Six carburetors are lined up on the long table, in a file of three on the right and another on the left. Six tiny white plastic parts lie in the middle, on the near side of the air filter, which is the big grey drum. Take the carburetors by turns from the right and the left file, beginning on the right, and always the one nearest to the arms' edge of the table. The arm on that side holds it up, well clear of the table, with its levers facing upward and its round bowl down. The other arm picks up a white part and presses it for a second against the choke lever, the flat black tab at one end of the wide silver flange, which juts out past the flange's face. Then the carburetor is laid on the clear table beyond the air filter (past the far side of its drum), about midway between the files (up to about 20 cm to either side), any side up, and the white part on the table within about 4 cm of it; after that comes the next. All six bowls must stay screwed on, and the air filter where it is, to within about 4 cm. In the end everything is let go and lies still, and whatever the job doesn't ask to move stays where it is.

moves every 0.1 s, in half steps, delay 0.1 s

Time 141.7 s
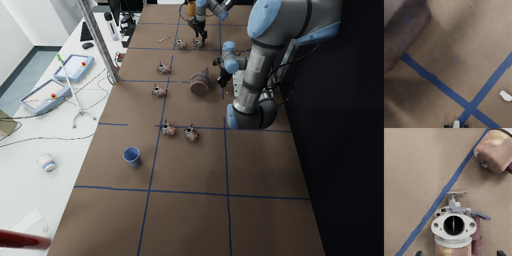C556 R514741638500600500445500583088 L552753511500600500583500556020

R500442502
R500466502
R500482502
R500490502
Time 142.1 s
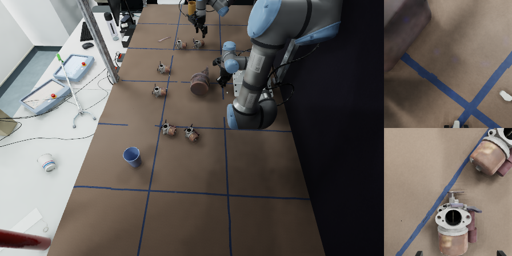C556 R514733639500600500445500583088 L552753511500600500583500556020

R500496502
hold
hold
hold
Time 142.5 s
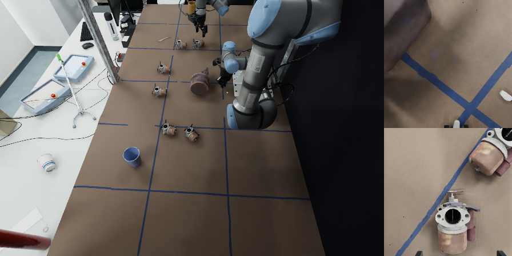C556 R514732639500600500445500583088 L552753511500600500583500556020

hold
L500462502
L500394502
L500360500
L500374502
L498410500
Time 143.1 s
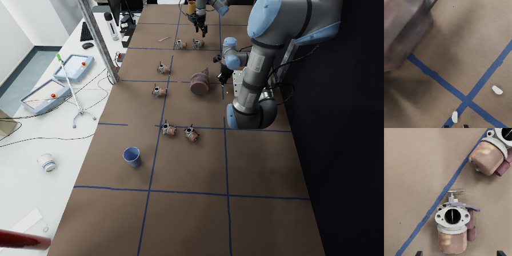C556 R514732639500600500445500583088 L553744511500600499583500556020

L498446500
L498472500
L498486502
L498492502
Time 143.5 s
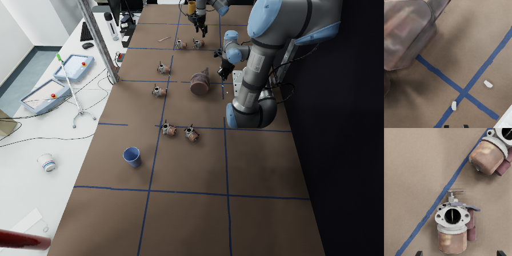C556 R514732639501600500445500583088 L553736511500600499583500556020

L498496502
hold
hold
hold
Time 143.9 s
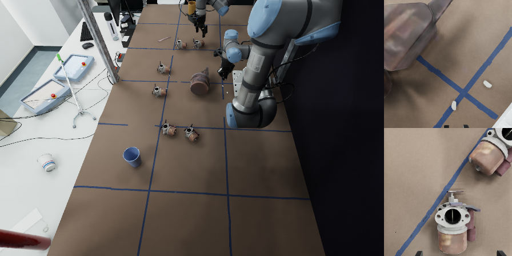C556 R514732639501600500445500583088 L552735511500600500583500556020

hold
R500506500 L500508500
R500514500 L500516500
R500526500 L500526500
R502538502 L502536498
R502538502 L502536496
R502542502 L502540496
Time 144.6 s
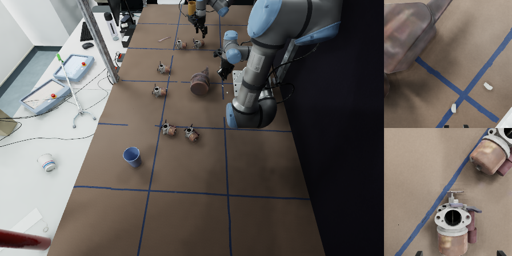C556 R514734639500600500445500583088 L552737512500600500583500556020

R500542500 L502540496
R500542500 L502540496
R500540500 L502540496
R500538500 L504536496
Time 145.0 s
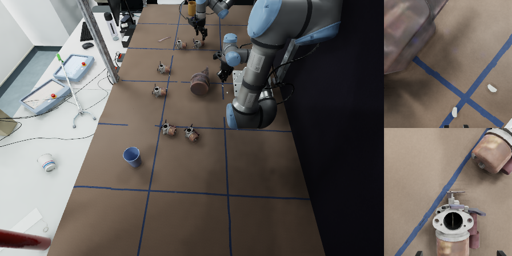C556 R514739639500600500445500583088 L552741512500600500583500556020

R500534502 L504534496
R500532502 L504532498
R500526502 L504526498
R500524500 L502524498
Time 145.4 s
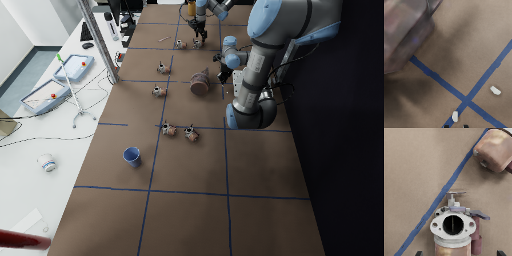C556 R514743639500600500445500583088 L552745512500600500583500556020

R500522500 L502522496
R500520500 L502522496
R502520500 L502520496
R502518502 L504520496
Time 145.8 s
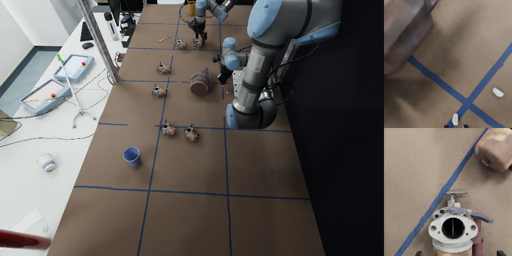C556 R514746639500600500445500583088 L552747512500600500583500556020

R502516502 L504518496
R500516502 L504516496
R500514502 L504516496
R500512500 L502514496
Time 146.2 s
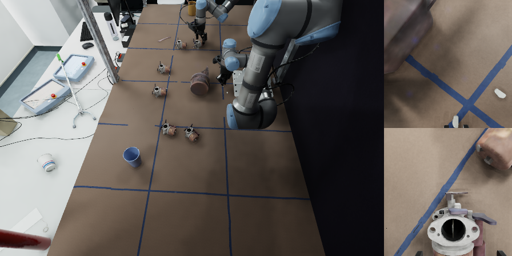C556 R515747639500600500445500583088 L552749512500600500583500556020

R500510500 L502512496
R500510500 L502512498
R500510500 L502512498
R500510502 L502512498
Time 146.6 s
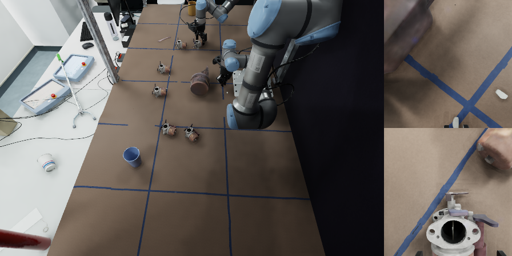C556 R514749639500600500445500583088 L552750512500600500583500556020

R500510502 L502512498
R500510502 L504510498
R500510500 L504510498
R500510500 L504510498
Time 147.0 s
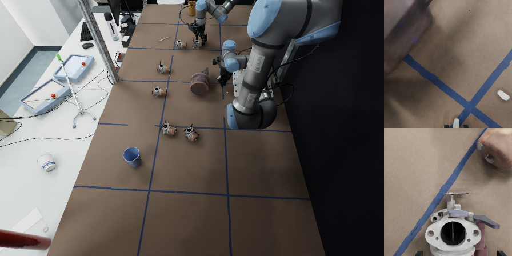C556 R514750639500600500445500583088 L552751512500600500583500556020

R502510500 L504510498
R502512500 L502512498
R502510502 L502510496
R500508502 L502508496
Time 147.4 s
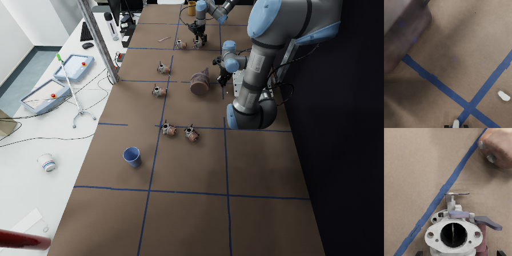C556 R514751639500600500445500583088 L552752512500600500583500556020

R500506502 L502506496
L502506496
L502506496
L502504498
